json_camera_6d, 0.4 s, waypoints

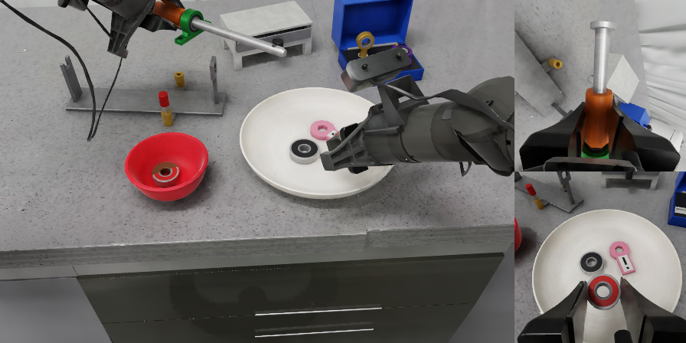R 114 -39 601, -40 -1 92, 86 -35 37, 35. L -121 -221 676, 43 6 90, 38 -92 -12, 24. Camera 480, -2 -69 -72
{"right": {"position": [0.114, -0.039, 0.601], "rotation": [-0.316, -0.937, -0.146, 0.860, -0.348, 0.373], "gripper": 0.035}, "left": {"position": [-0.121, -0.221, 0.676], "rotation": [-0.819, -0.393, 0.418, 0.381, -0.917, -0.116], "gripper": 0.024}}

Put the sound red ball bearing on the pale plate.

{"right": {"position": [0.112, -0.026, 0.622], "rotation": [-0.454, -0.885, -0.103, 0.790, -0.454, 0.412], "gripper": 0.000}, "left": {"position": [-0.121, -0.220, 0.676], "rotation": [-0.818, -0.399, 0.413, 0.389, -0.914, -0.113], "gripper": 0.000}}
